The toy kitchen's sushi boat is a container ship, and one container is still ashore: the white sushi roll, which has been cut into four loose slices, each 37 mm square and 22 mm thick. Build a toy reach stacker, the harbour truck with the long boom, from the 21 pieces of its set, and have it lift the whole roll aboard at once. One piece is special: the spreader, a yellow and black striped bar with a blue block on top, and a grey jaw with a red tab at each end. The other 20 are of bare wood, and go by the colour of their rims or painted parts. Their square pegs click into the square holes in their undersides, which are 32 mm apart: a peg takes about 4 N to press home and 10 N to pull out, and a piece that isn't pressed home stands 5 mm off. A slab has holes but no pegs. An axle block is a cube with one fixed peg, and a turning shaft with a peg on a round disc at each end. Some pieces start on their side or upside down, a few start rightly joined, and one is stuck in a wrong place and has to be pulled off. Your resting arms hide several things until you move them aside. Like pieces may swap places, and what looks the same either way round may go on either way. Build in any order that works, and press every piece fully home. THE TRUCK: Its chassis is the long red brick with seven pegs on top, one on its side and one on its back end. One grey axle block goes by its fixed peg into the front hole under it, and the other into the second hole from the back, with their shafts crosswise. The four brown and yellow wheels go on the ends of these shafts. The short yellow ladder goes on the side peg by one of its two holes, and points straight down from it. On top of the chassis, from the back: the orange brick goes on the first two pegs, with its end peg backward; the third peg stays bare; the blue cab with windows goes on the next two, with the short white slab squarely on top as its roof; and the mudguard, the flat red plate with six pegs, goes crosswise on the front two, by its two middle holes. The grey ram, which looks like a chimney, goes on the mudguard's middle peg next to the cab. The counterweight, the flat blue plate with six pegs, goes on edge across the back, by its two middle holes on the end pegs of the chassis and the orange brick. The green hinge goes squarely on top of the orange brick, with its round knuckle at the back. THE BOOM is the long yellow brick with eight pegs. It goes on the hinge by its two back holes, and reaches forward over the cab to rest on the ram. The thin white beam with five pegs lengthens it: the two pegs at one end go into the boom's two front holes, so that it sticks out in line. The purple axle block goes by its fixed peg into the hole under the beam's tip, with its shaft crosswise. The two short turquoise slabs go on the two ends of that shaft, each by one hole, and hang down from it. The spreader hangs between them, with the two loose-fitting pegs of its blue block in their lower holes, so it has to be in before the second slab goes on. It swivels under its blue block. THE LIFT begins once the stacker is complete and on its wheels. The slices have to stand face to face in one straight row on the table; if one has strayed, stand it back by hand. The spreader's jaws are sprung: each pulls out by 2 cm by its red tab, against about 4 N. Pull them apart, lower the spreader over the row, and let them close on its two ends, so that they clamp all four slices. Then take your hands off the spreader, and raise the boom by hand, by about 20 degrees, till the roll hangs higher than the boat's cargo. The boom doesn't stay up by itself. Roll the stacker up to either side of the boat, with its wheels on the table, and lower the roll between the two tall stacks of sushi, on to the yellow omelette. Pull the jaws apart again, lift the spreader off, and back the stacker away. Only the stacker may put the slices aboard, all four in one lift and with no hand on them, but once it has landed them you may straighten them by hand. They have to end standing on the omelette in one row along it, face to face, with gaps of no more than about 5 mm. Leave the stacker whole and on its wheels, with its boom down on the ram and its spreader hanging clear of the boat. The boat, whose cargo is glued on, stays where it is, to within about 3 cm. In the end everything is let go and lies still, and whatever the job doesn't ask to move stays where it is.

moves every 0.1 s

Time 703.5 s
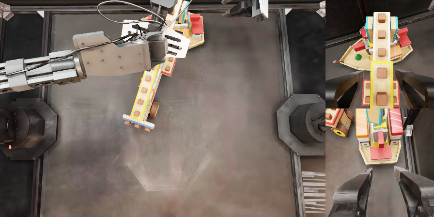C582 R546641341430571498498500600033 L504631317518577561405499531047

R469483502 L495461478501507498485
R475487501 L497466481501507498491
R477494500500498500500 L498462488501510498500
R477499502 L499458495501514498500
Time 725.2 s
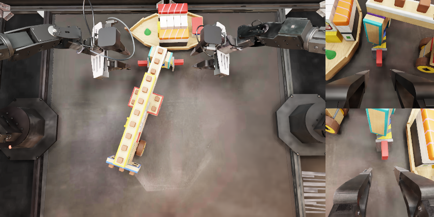C582 R527660309430571496494501600033 L477657308571570504496499600033

R516480503 L479487497
R509488502 L486495497
R504493501 L491500497
R502496501 L495503496
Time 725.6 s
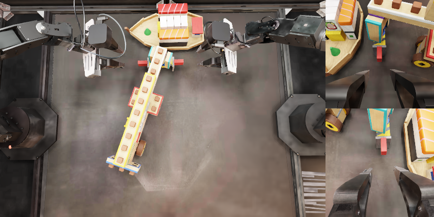C582 R530657309430571496494500600033 L474654308571570504496498600033

R501496502 L495504497
R501496502 L496504498
R501496503 L496504498
R501497503 L496504498
R501497503 L496504498
R500496503 L496504498
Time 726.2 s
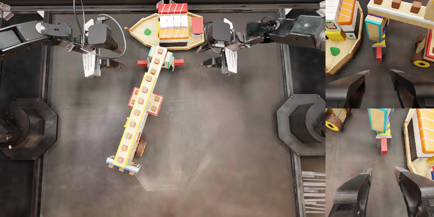C582 R531657309430571495494500600033 L473654308571570504496498600033

R500496503 L496504498
R500497502 L497503498
R500497502 L498501499
R500496502
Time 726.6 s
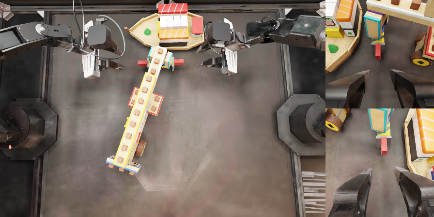C582 R531657309430571495494500600033 L473655307571571503495500600033

R500496502
R500496502
R500496503
R500496503
R500497503
R500497502
R500497502
R500497502
R500498502
R500498502
R500498502
R500498502
R500497502
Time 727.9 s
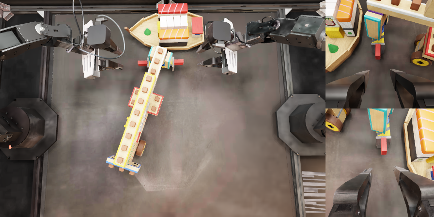C582 R531657309430571496494500600033 L473655307571571503495500600033

R500498502
R500498501
R500498501
R500498501
